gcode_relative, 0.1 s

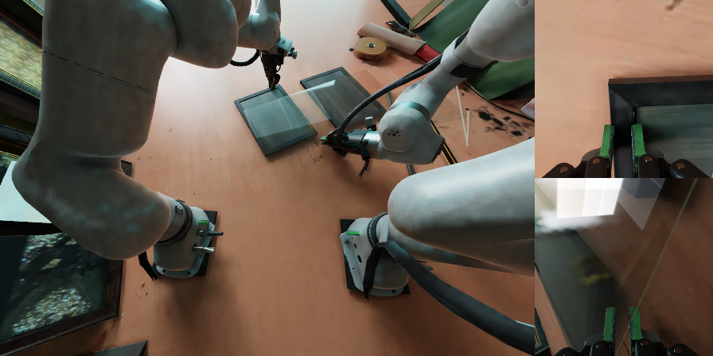R 381 -185 26, 51 64 -57, -36 -45 -82, 15. L 705 57 27, 1 -4 -100, -87 -50 1, 19. Camera -61 6 600, 41 6 -91, 7 -100 -3

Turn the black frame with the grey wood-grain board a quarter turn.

T1 G91 G1 X0.0 Y0.0 Z0.0 A0.0 B0.0 C0.0 S0.0
T2 G91 G1 X-1.0 Y-2.5 Z-0.5 A0.0 B0.0 C-0.4 S0.2
